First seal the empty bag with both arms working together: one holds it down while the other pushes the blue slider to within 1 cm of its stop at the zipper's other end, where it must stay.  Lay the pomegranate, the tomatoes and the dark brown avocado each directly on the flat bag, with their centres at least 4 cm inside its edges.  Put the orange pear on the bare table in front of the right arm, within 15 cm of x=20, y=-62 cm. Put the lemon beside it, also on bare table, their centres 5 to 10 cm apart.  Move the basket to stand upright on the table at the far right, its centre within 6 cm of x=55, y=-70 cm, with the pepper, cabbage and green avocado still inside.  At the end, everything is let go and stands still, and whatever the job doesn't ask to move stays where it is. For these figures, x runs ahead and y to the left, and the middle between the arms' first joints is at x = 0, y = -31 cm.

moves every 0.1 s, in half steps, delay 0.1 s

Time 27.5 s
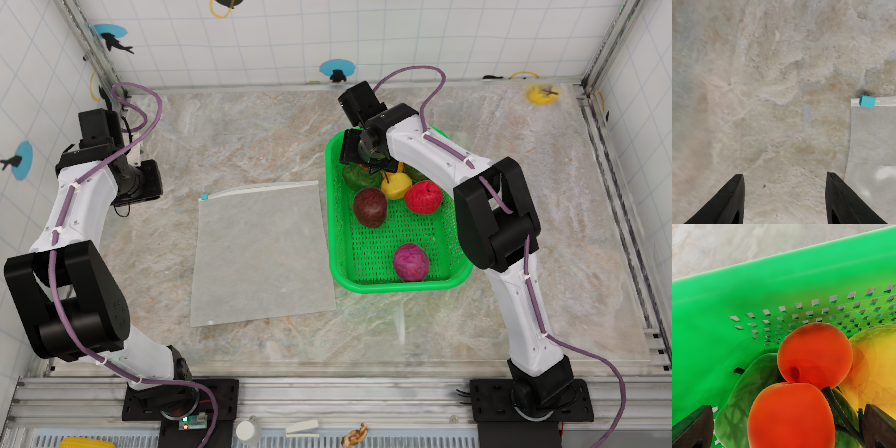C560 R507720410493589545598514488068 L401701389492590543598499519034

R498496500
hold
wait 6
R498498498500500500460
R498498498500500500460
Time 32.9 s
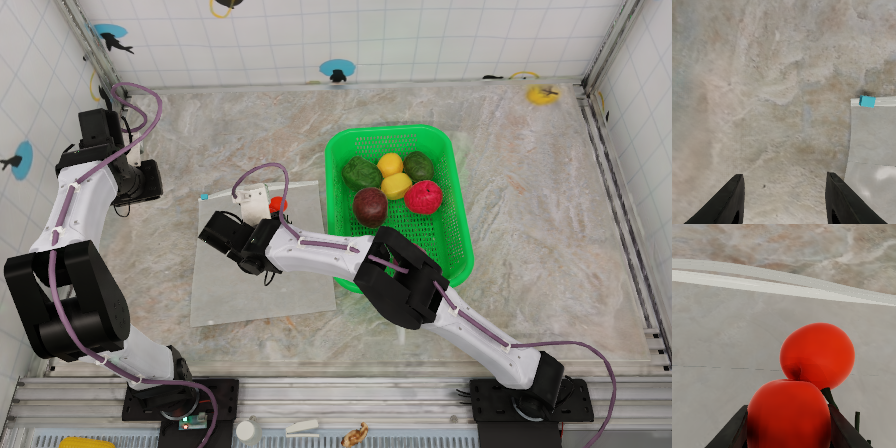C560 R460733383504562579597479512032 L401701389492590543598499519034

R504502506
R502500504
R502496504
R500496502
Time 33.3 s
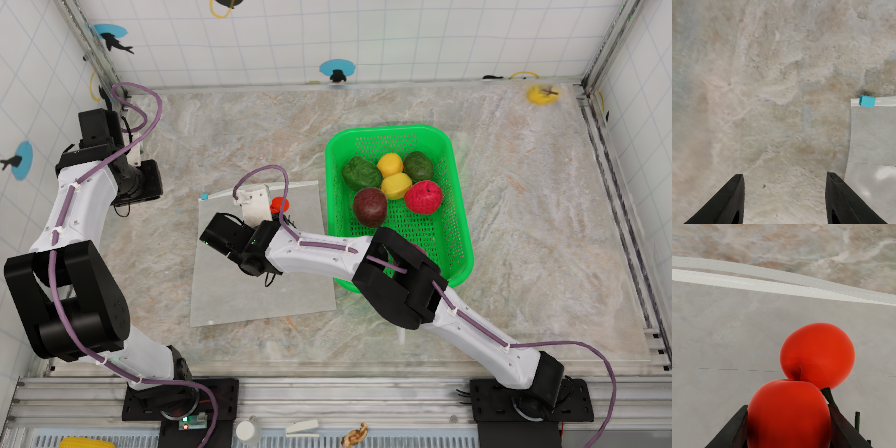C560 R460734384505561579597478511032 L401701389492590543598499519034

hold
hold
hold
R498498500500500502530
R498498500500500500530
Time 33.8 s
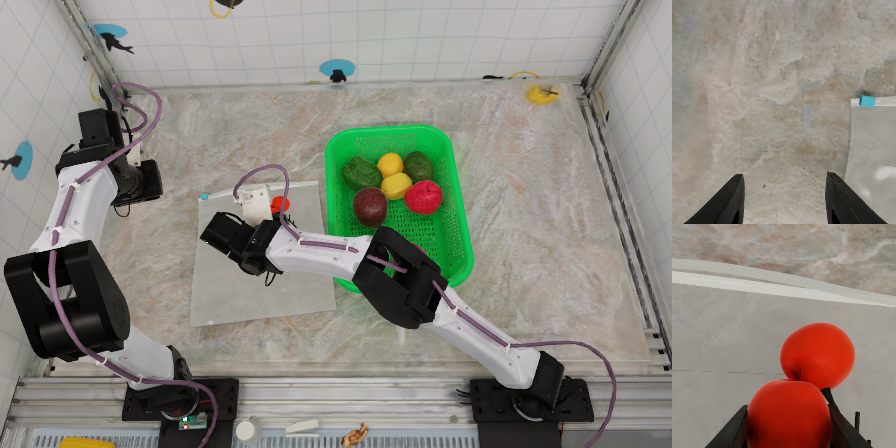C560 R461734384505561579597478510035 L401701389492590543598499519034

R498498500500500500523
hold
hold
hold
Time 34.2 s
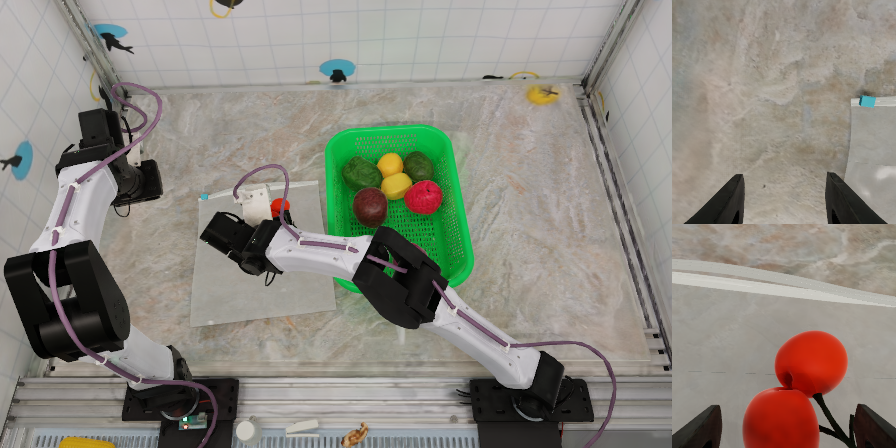C560 R461733384505561579597478510060 L401701389492590543598499519034

hold
R501486486
R502472474
R505426454496498502500
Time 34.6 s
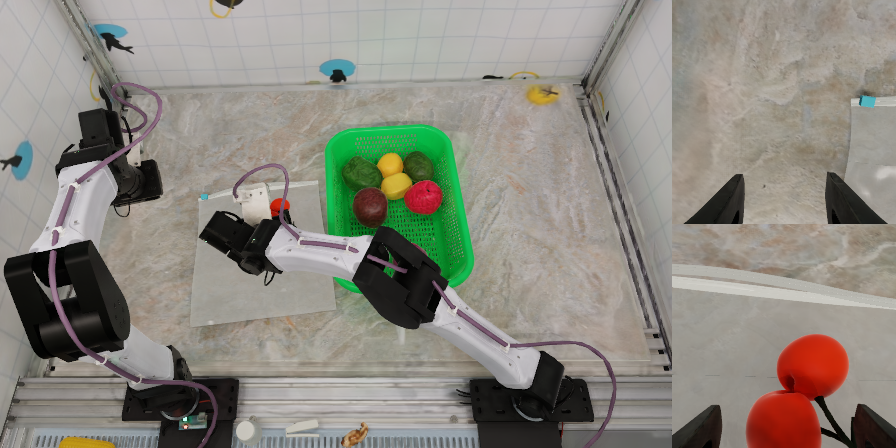C560 R460733384505561579597479510060 L401701389492590543598499519034

R510378441492498503500
R518332439487496509500
R524298443483494517500
R567320456472492526536
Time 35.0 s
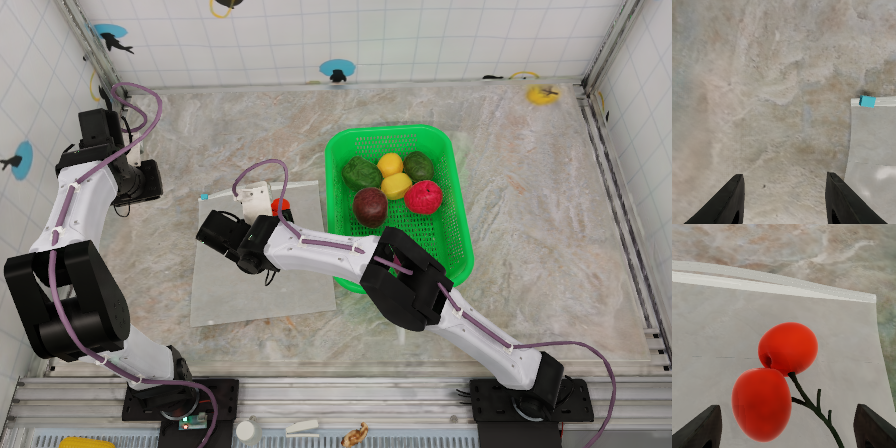C560 R463723379507563577597478509060 L401701389492590543598499519034

R611366465460490527536
R654434472450488525518
R667476487448488525500
R661498485448484527500
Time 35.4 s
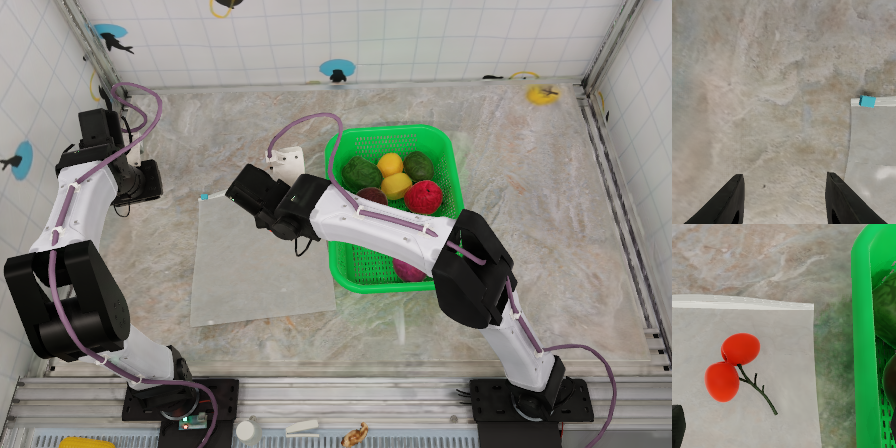C560 R481703376499575566599492510095 L401701389492590543598499519034

R636494481452478535500
R598492481461474539500
R571494485467472538500
R521504485480472531500
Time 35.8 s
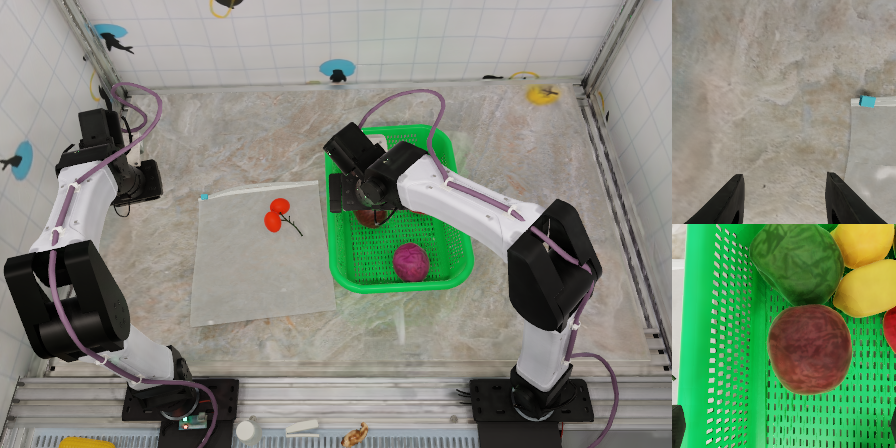C560 R509705377493589546600504507095 L401701389492590543598499519034

R485512487490474523500
R469502484499476518500
R467492484501480516500
R473488484501484514500
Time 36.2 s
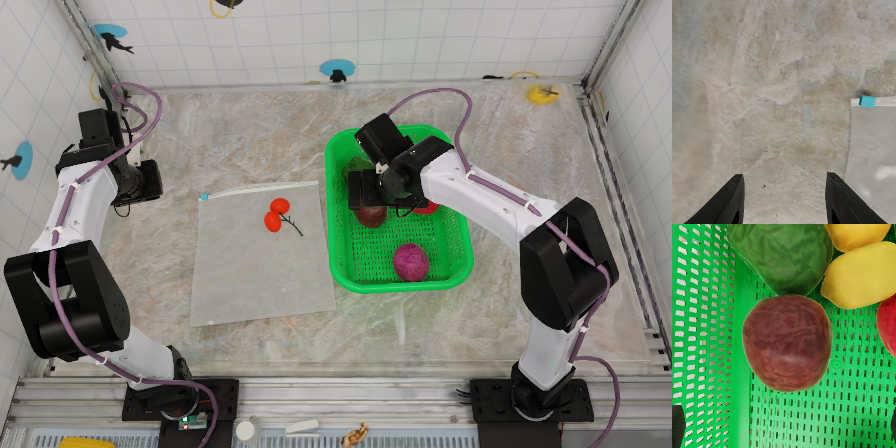C560 R513708377485591539599511510095 L401701389492590543598499519034

R477488484501484512500
R479488485501486510500
R479490483501486510500
R483488485501488508500
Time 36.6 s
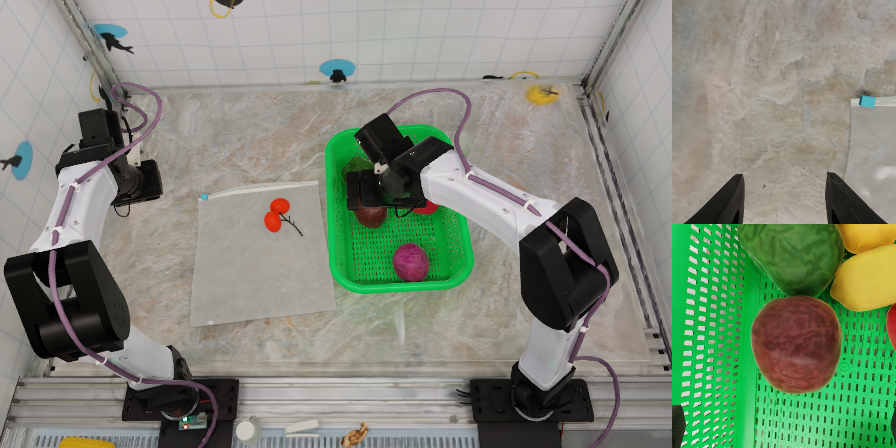C560 R512709377483591538598513513095 L401701389492590543598499519034

R487482489503492508500
R488478495504494506500
R492484497504498504500
R496494498
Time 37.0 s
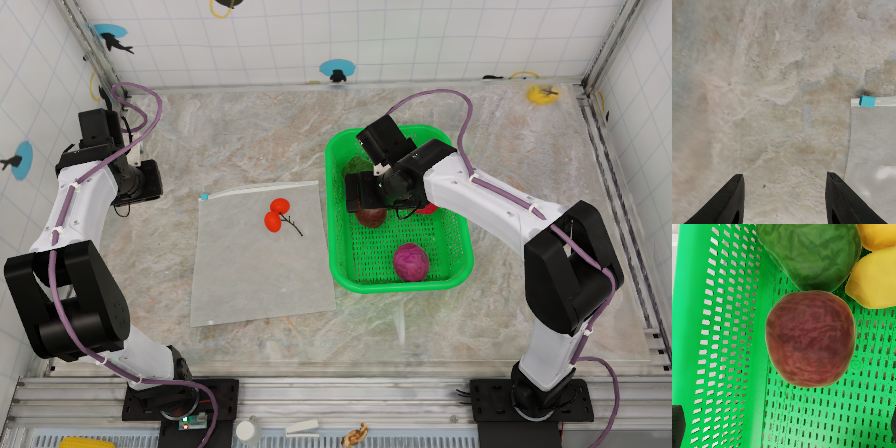C560 R511707376478590538597516517095 L401701389492590543598499519034

hold
hold
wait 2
R508520507500498498500
R511538513500494498500
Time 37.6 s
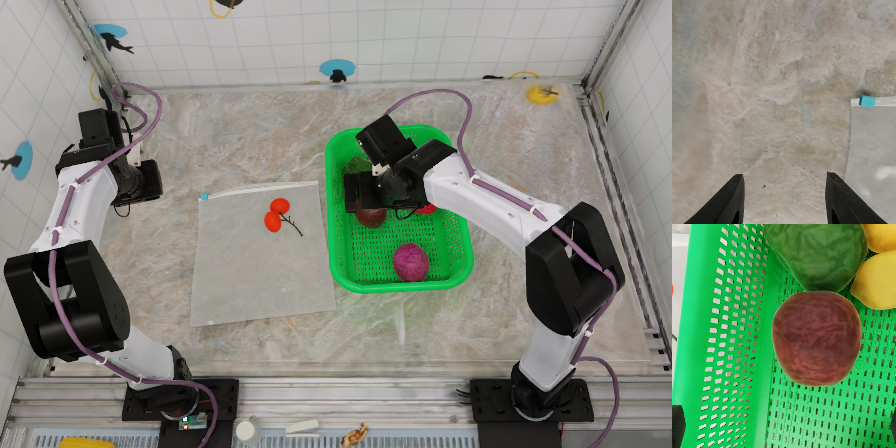C560 R510707376478590538597517517095 L401701389492590543598499519034

R514566525502490496500
R516586535502486494500
R507592545502490496500
R495598546500494496500
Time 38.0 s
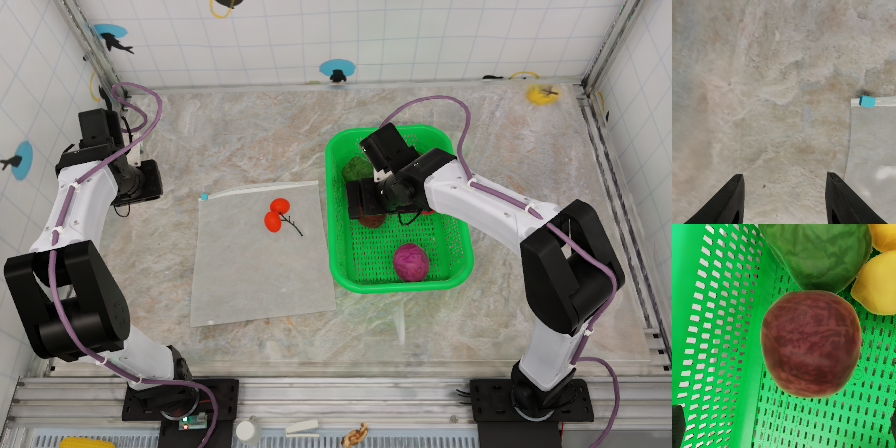C560 R511713377477589539596515523095 L401701389492590543598499519034

R487592539
R487580537
R492570532
R494566528
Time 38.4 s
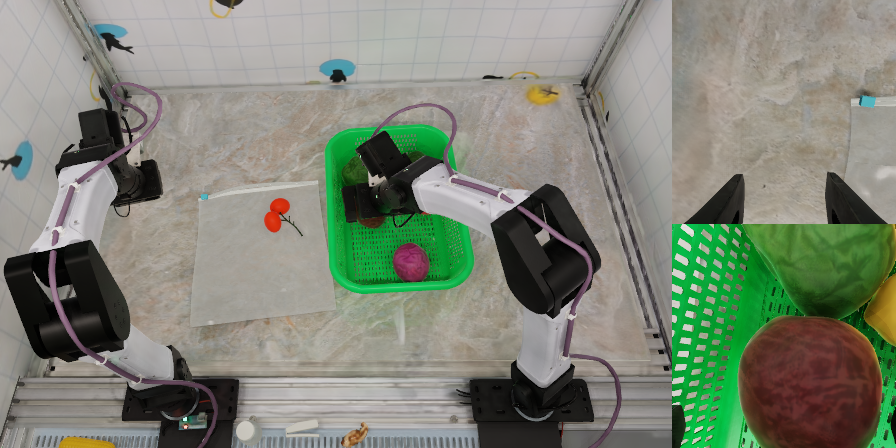C560 R509724382476589539596515525095 L401701389492590543598499519034

R501552520
R503542514
R507532511
R507532509
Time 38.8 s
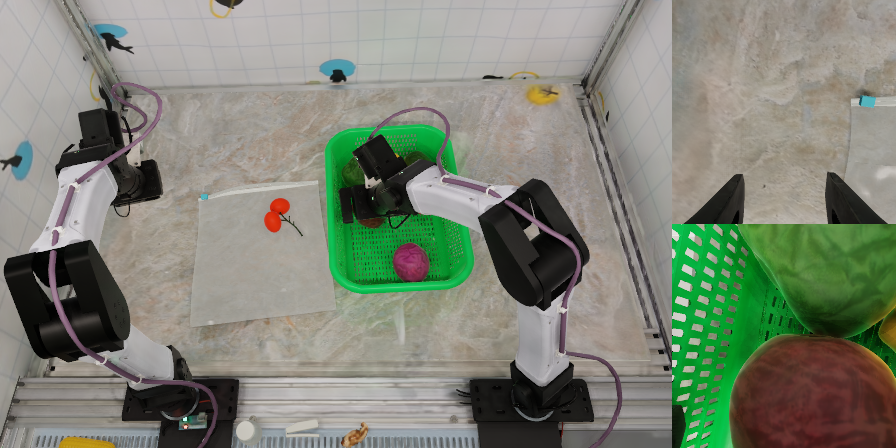C560 R508727384476588540596515525095 L401701389492590543598499519034

R510534507494502496500
R510534507494502496500
R510528505494502496500
R508514507
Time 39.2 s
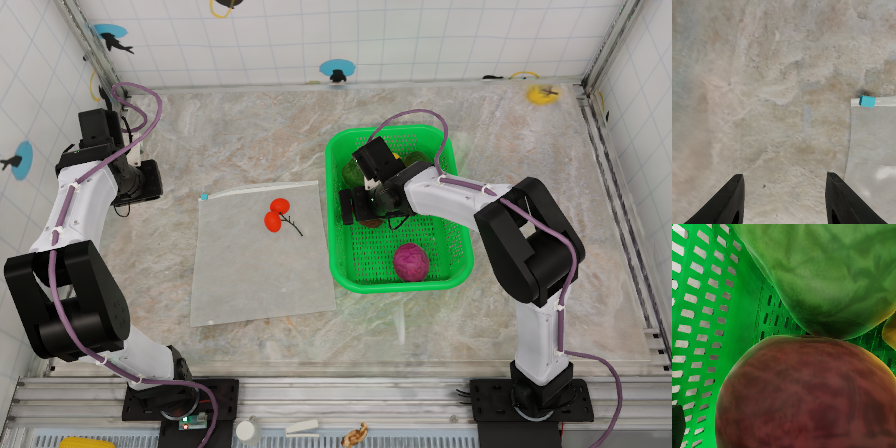C560 R508730384477589539596514525095 L401701389492590543598499519034

R504502506
R500496504
R498496502
R498496502
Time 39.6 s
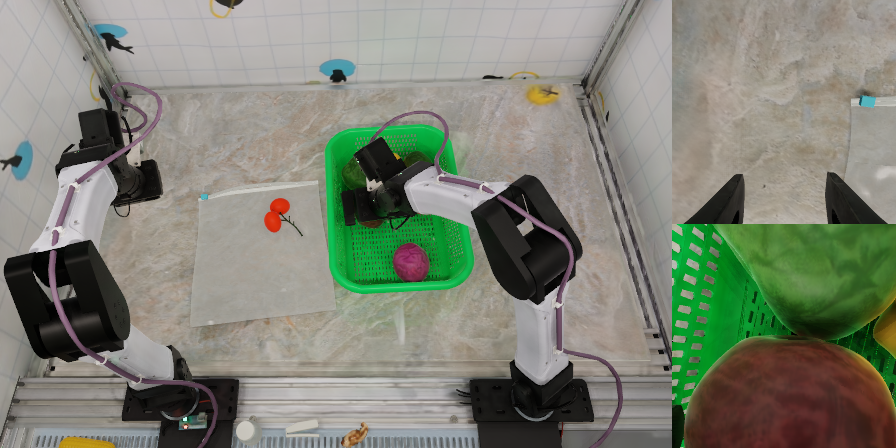C560 R509732385478590538596514524095 L401701389492590543598499519034

R498498502
hold
hold
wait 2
R500500500500500500460
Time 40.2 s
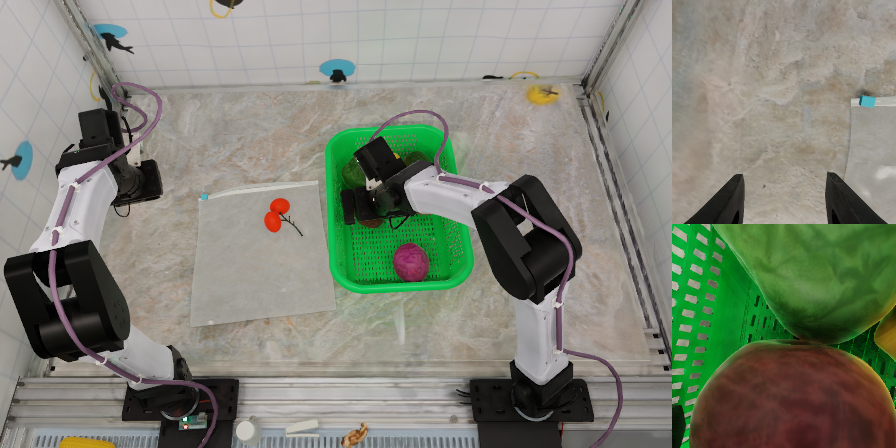C560 R509731385477590538596514524095 L401701389492590543598499519034

R500500500500500500460
R500500500500500500471
R500500500500500500480
R500498500500500500480
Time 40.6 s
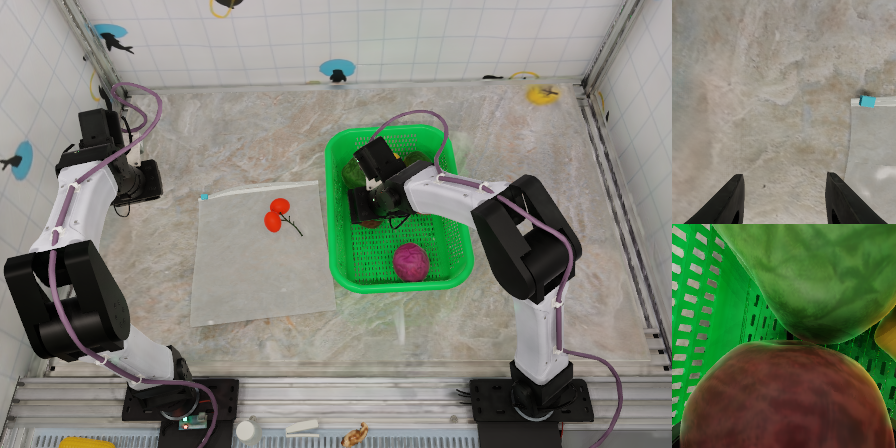C560 R509731385477590538596514524068 L401701389492590543598499519034

R500498500500500500480
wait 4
R502482496
R505464492
R507426482
R510392473
R505344460502496500490
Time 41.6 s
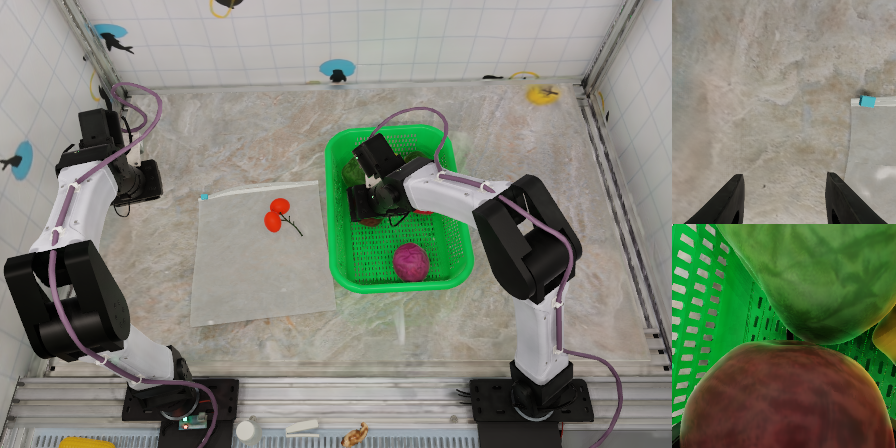C560 R509729385478590537596513524068 L401701389492590543598499519034

R497314452502496502490
R476336438502496502490
R453376419498496502490
R417442400494498500490
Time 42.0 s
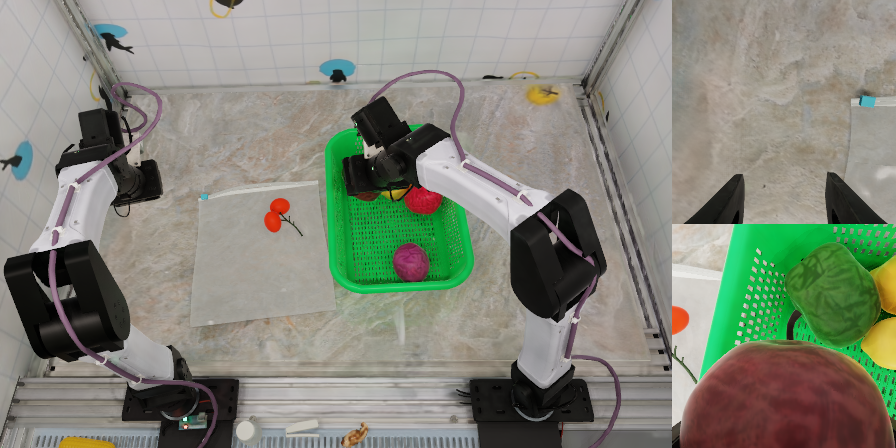C560 R505702384473587542595516527068 L401701389492590543598499519034

R391478398494504502490
R374492407498508504490
R367506421500512506490
R370516431502516504490
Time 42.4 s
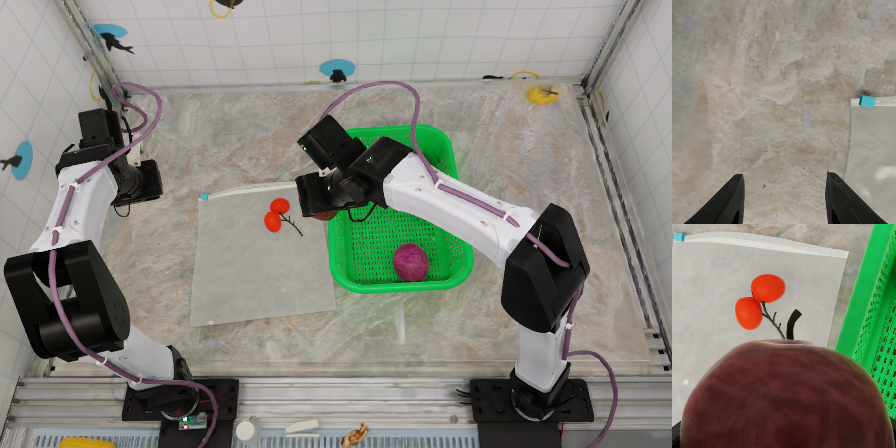C560 R483696368466586539592521534068 L401701389492590543598499519034

R372514437504518506490
R368512439505518508490
R370516439507516509490
R395556449502516498490
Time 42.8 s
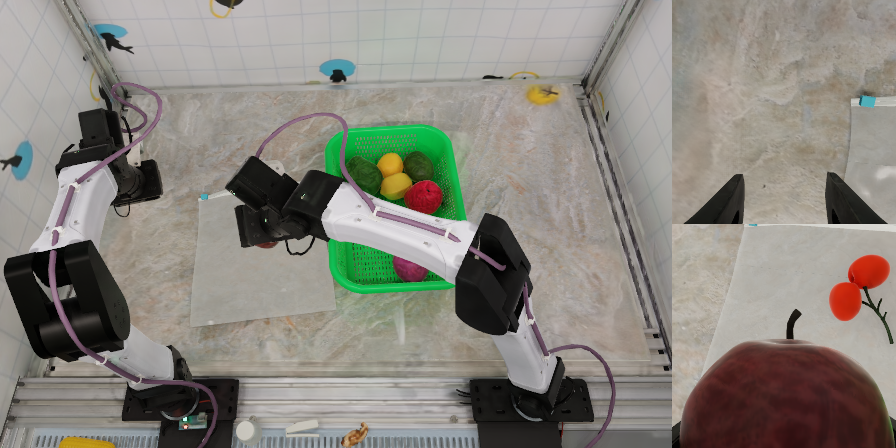C560 R458698356461583540590526535068 L401701389492590543598499519034

R419594458499516488490
R460634475494516476490
R487654485492516469490
R509634491494512472490
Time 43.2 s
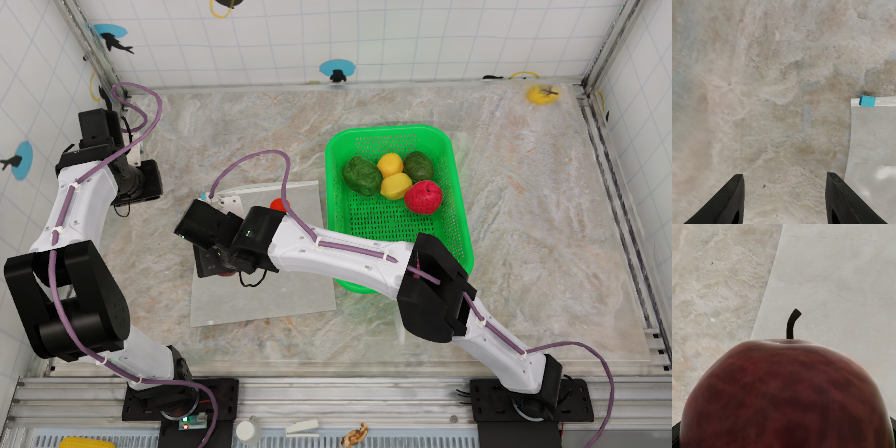C560 R442713349464585538592524533068 L401701389492590543598499519034

R511604493498510478490
R511564493501508486490
R506542494505508492490
R510524505506510496490
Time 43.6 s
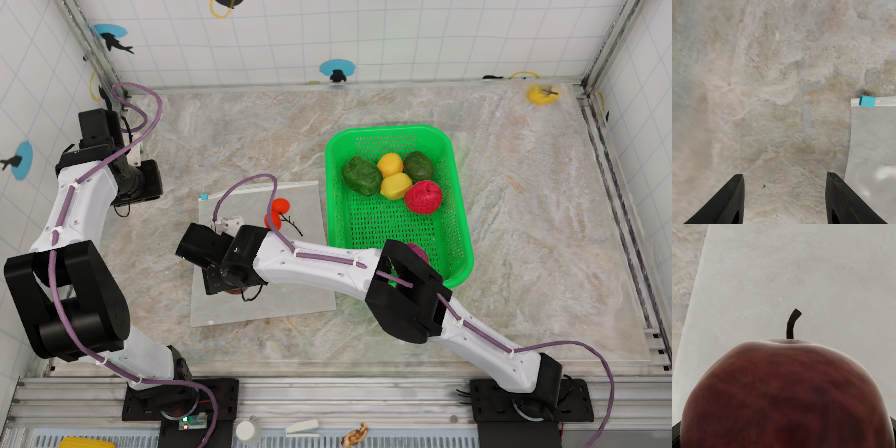C560 R443729348474590535594515530068 L401701389492590543598499519034

R513518515506510496490
R513518513506510496490
R513516509504510496490
R512516507504508496490
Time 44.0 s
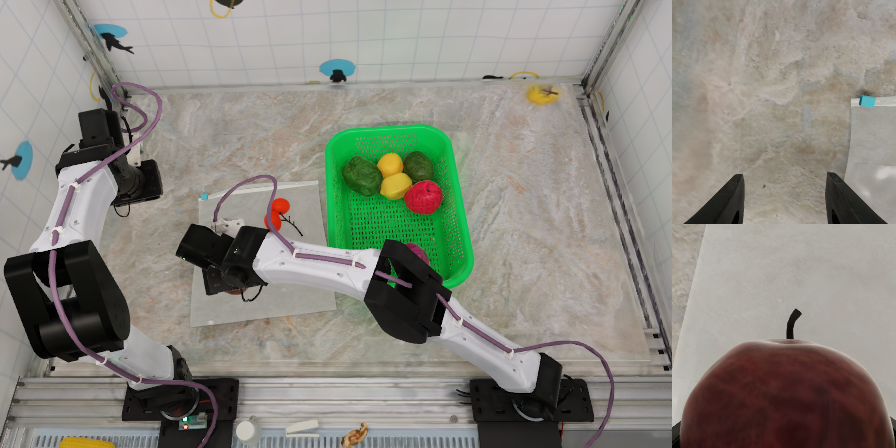C560 R443730349474590535594516529068 L401701389492590543598499519034

R512518505504508494490
R512518505504508494490
R512518507504508494490
R512516505504506494490
R510516503502504496490
R506512500
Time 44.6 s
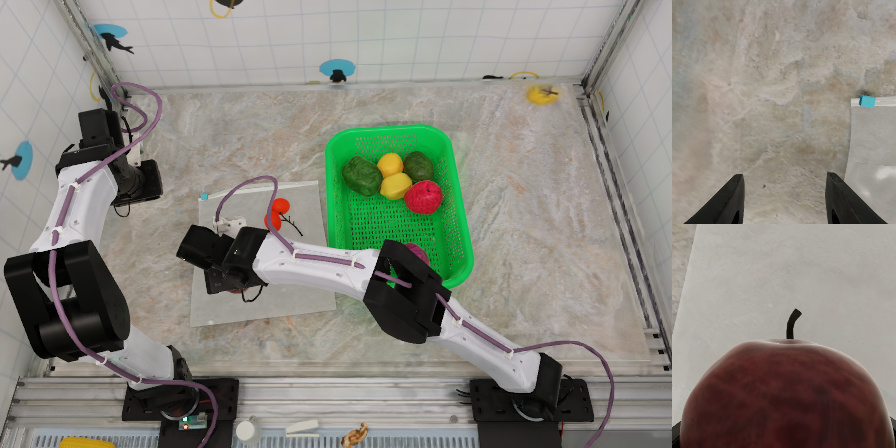C560 R444731349476590537595514527068 L401701389492590543598499519034

R502504500
hold
hold
hold
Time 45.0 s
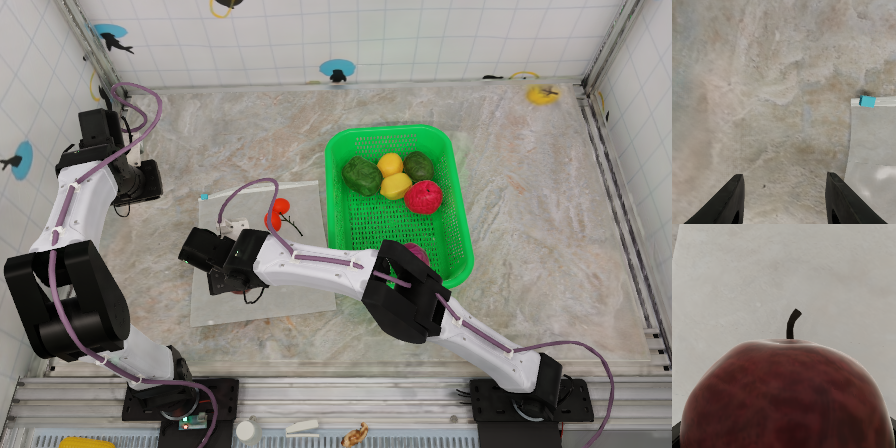C560 R444732350477590538596513526068 L401701389492590543598499519034

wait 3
R498496498
R498496500
R498496500500500500529
R498496500500500500529
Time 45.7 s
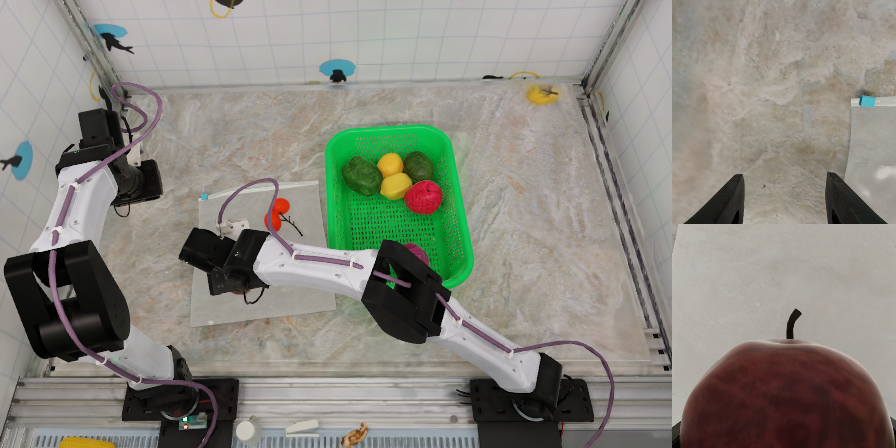C560 R444732350477590538596513526071 L401701389492590543598499519034

R498496500500500500522
hold
hold
hold
R502478494
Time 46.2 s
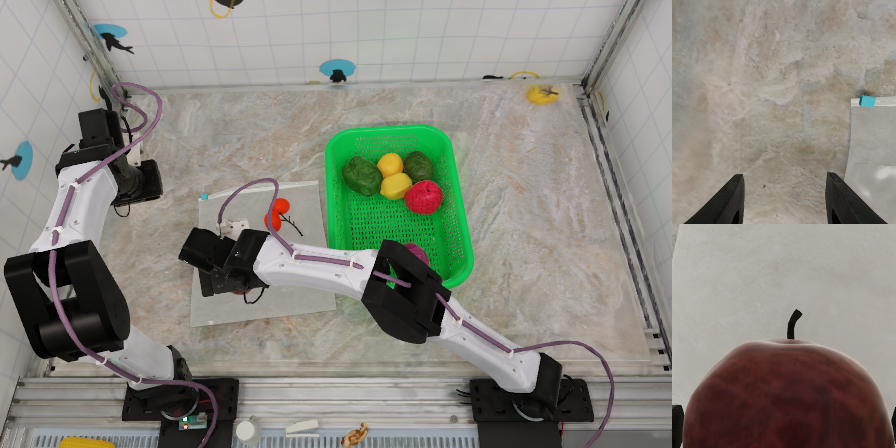C560 R444732350477589538596513526095 L401701389492590543598499519034

R509464489
R525420482500498496500
R538372475502494496500
R555332484506486498500
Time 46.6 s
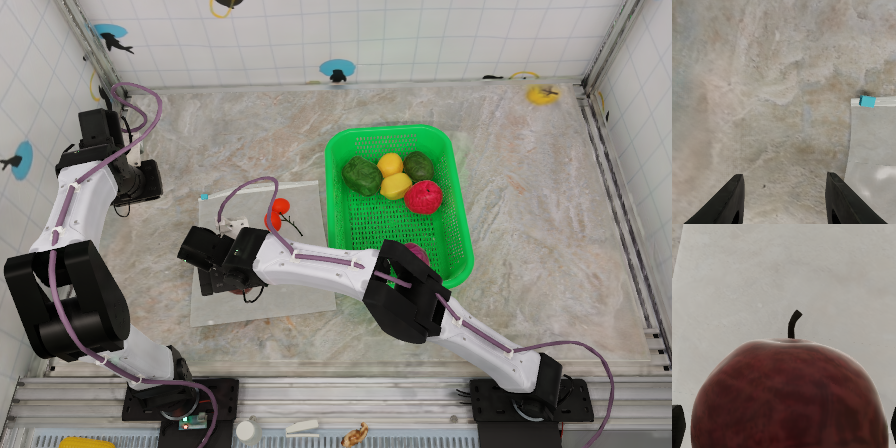C560 R445730349479590538596512526095 L401701389492590543598499519034

R567300493510478501500
R603326515509472493500
R640378532505468480500
R675446550500468468500
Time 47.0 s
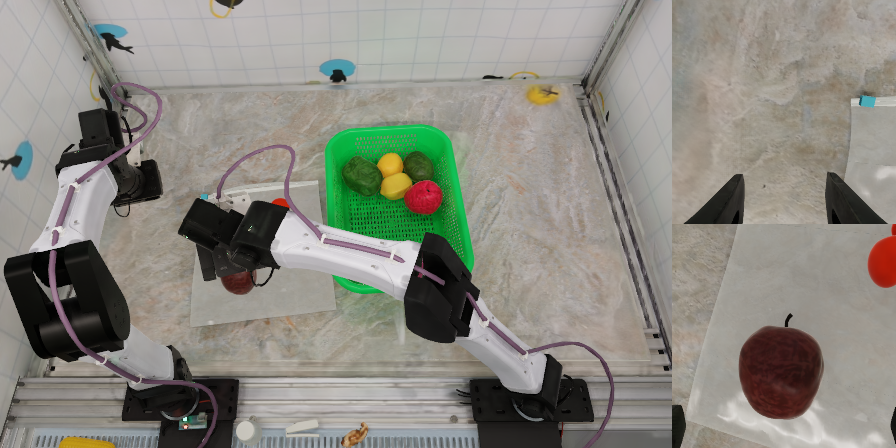C560 R453705350474588540593512534095 L401701389492590543598499519034

R685486555494466464500
R677496548492464465500
R664488541494460472500
R660482537494458474500
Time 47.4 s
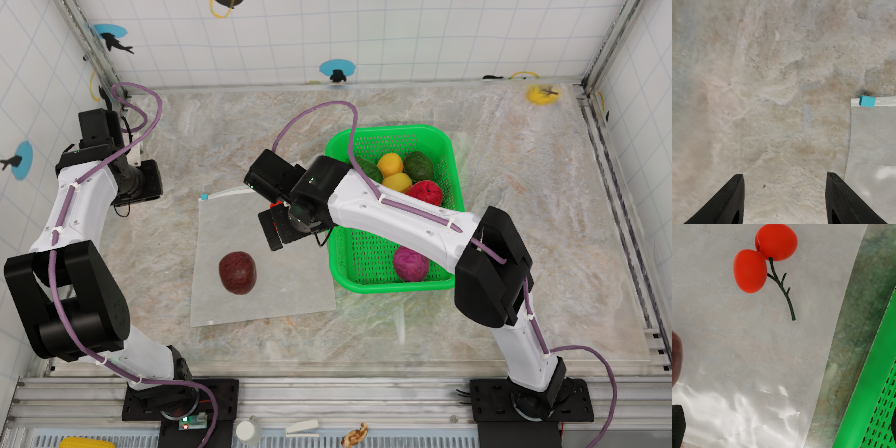C560 R483703362487592537591495542095 L401701389492590543598499519034

R660478537496458476500
R660482537494458476500
R662486535494458476500
R660488533492458473500
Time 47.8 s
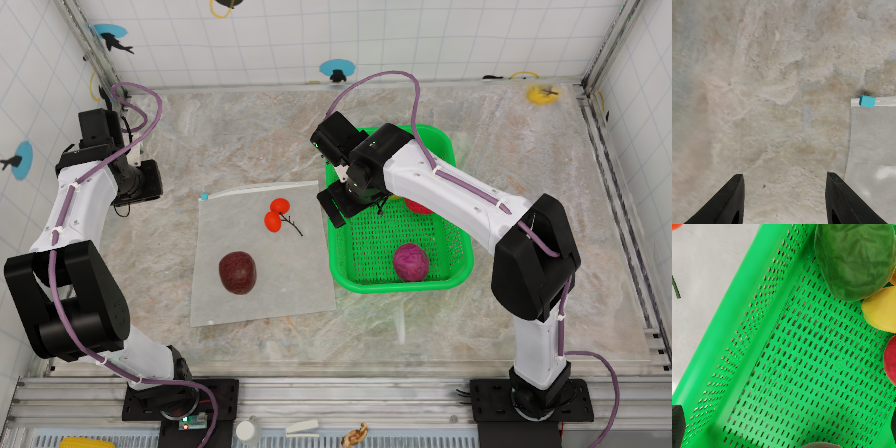C560 R510702374495594535584484553095 L401701389492590543598499519034

R658488531492458473500
R645492526492458475500
R635496521492458475500
R590504506493464483500
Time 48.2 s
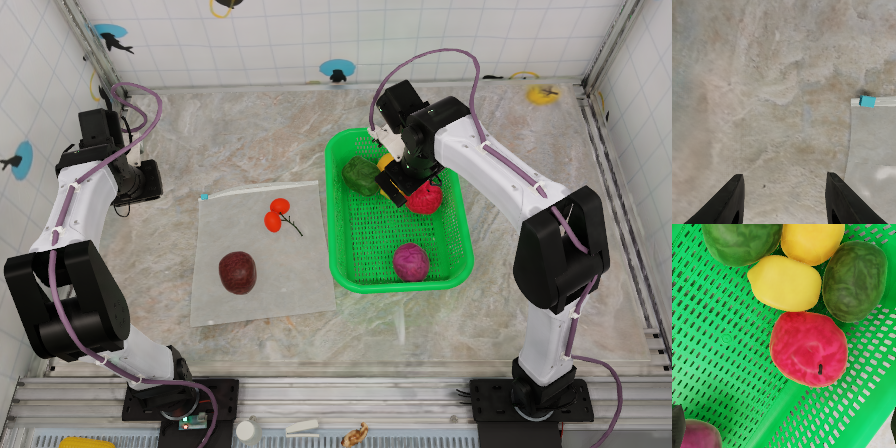C560 R536702385504594533574475562095 L401701389492590543598499519034

R554510496495472492500
R521506485496478498500
R505496484498484502500
R497488490502488504500
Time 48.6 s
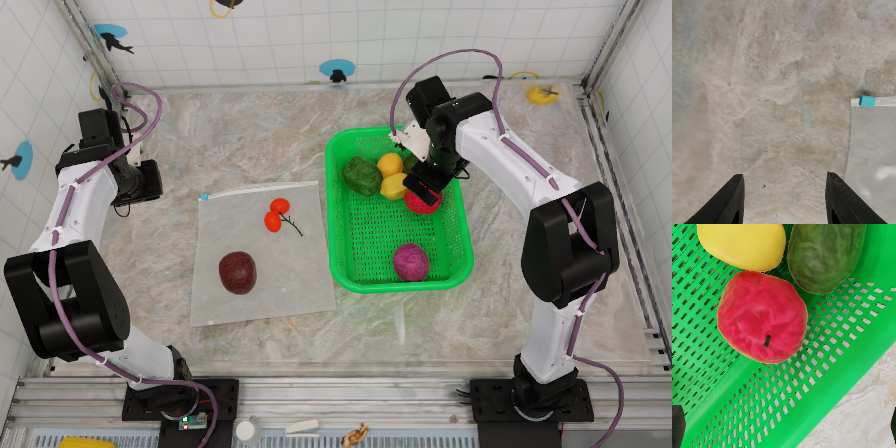C560 R547704387509595529565473571095 L401701389492590543598499519034

R497486490502492506500
R497486490502494506500
R497486492502494506500
R499486492504496506500
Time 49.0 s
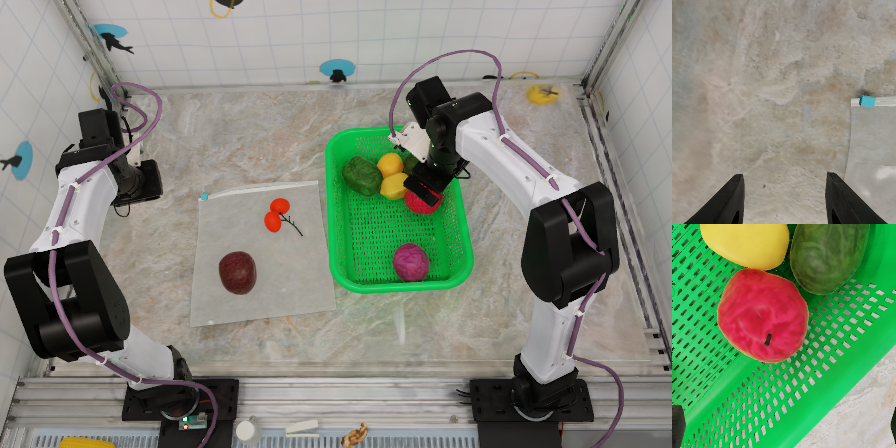C560 R547704387508595529563472572095 L401701389492590543598499519034

R498488494504498506500
R498492498
hold
hold
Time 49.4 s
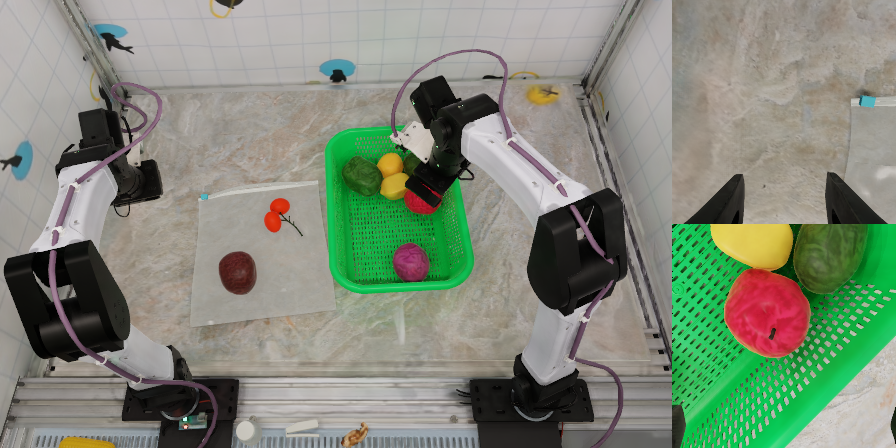C560 R547702386506595531563473573095 L401701389492590543598499519034

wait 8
R496510502499498492500
R488516503497494486500
R476532506496488472500
R465546510495484458500
R459554507494480445500
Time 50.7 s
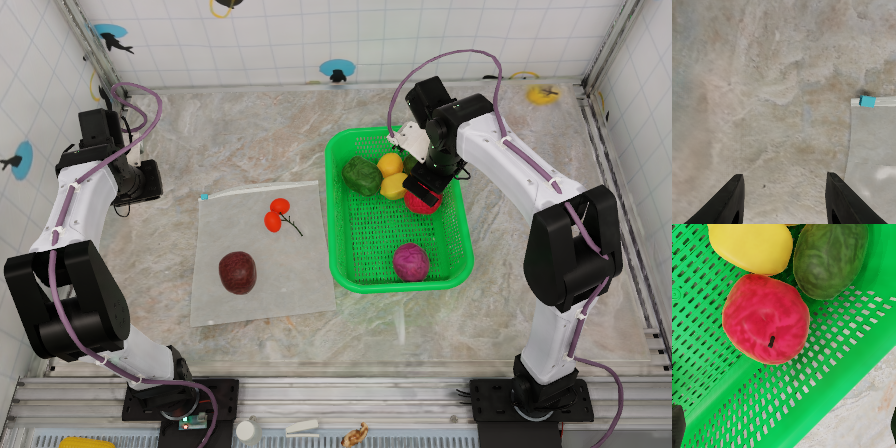C560 R545704387509595531560470574095 L401701389492590543598499519034

R468554506494480439500
R493554508495486450500
R511556509497490458500
R527554510498494470500
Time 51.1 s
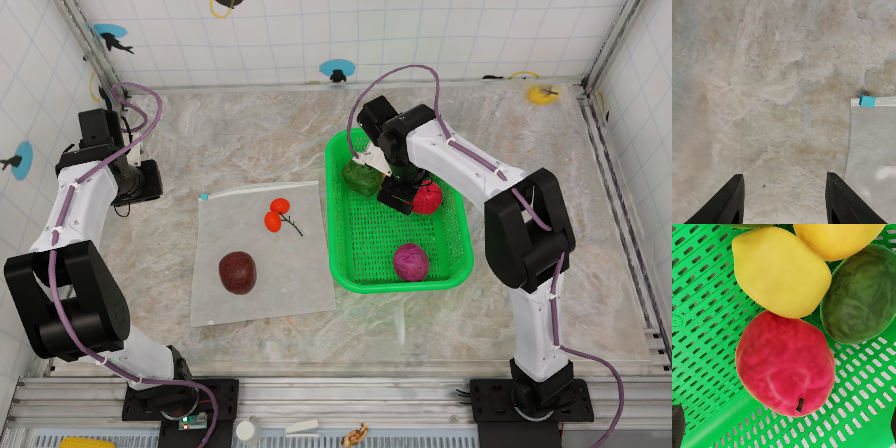C560 R537712390524592531546461580095 L401701389492590543598499519034

R529556512498496478500
R531562514497496484500
R529566516497498486500
R529560518499498486500
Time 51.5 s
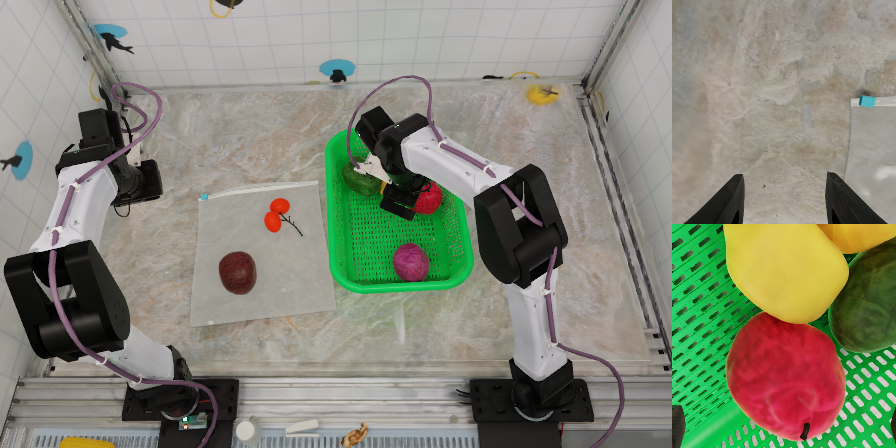C560 R540718391529591531542459581095 L401701389492590543598499519034

R525554516499498488500
R517540511499498488500
R514530507499498488500
R514524503499498488500
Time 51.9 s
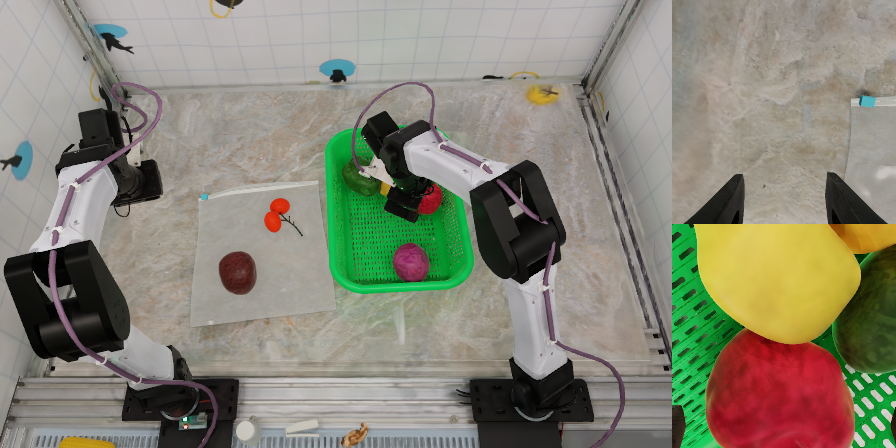C560 R542723393529590532542458581095 L401701389492590543598499519034

R514522499497498488500
R514522497497500488500
R516520495497500488500
R514518495497500490500
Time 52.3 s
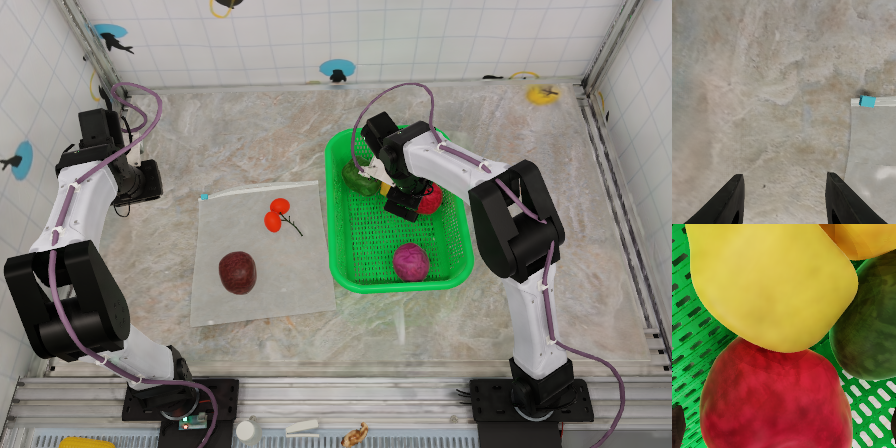C560 R542724394530590532541457581095 L401701389492590543598499519034

R510512495497500492500
R504506498
hold
hold
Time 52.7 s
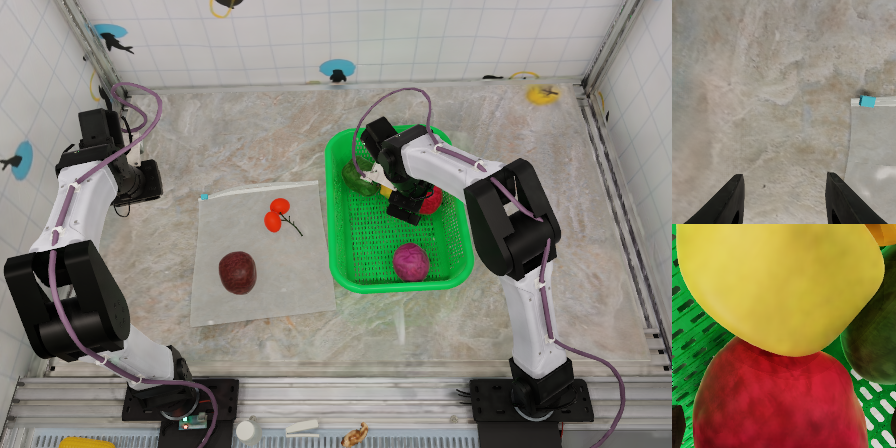C560 R544726393534589531539457581095 L401701389492590543598499519034

R498496500
R496496500
R496496500
R496496500
R498496500
R498496502
R498496502
R498496500
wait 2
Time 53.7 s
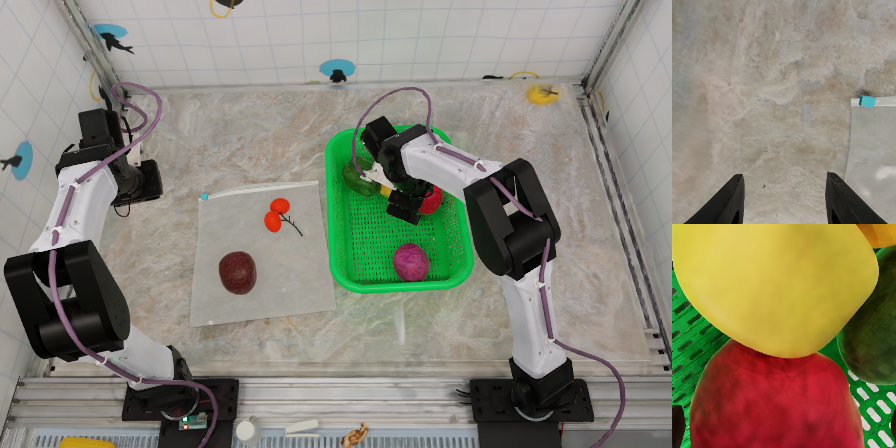C560 R544726394534589532539456581095 L401701389492590543598499519034

hold
R500498498500500500460
R500498498500500500460
R500500498500500500469
R500498498500500500476
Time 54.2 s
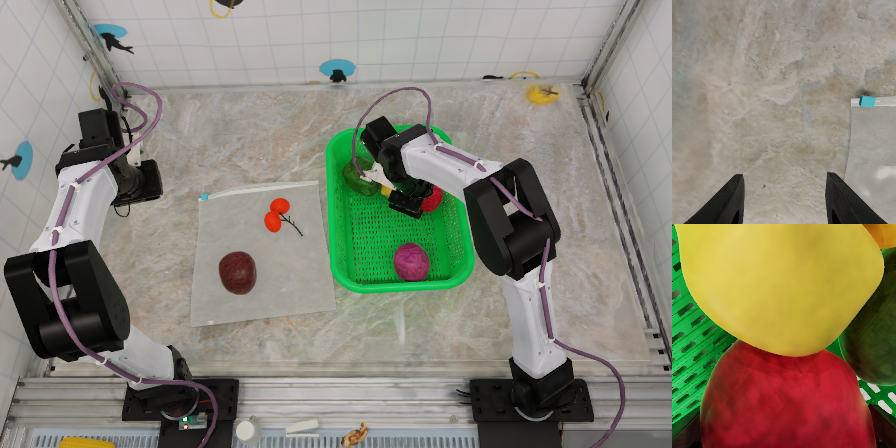C560 R544726394534589532539456581070 L401701389492590543598499519034

R502500498500500500476
R502500500500500500476
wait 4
R492482493
R485464489500496500490
R477428484
R465394480
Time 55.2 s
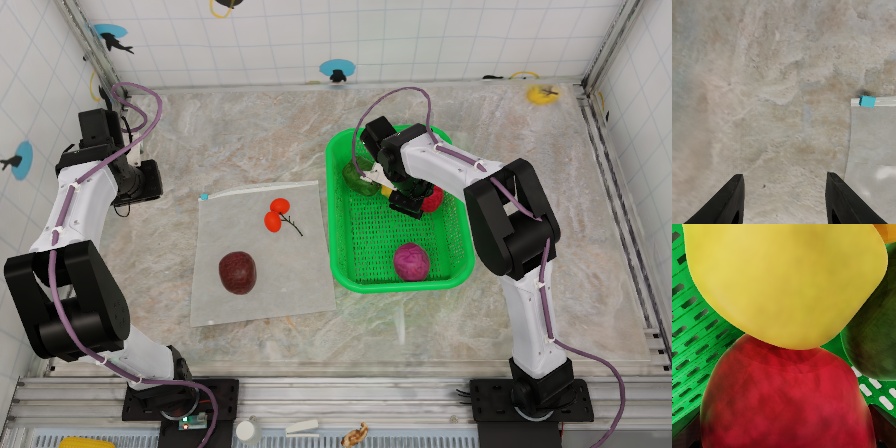C560 R544725393534589530538457582070 L401701389492590543598499519034

R458354473
R458330463
R446338444502494502490
R435364425502488502490
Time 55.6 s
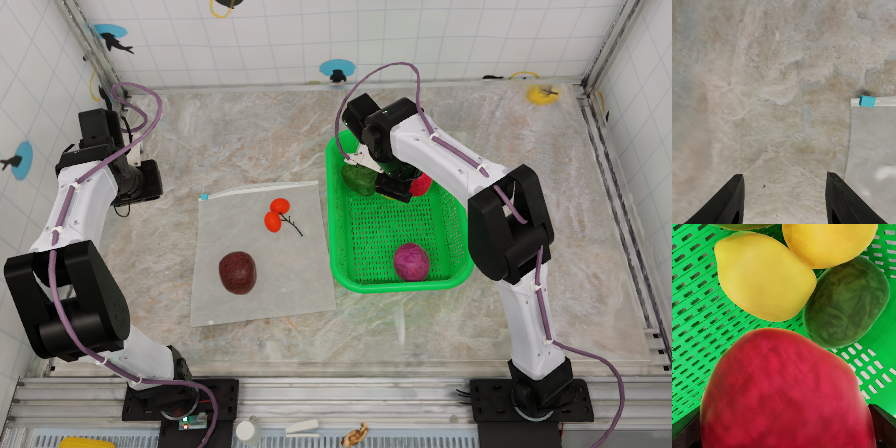C560 R535706393531589534536456582070 L401701389492590543598499519034

R410420402500474500490
R391454394502464502490
R377472399508458507490
R370476407511456511490
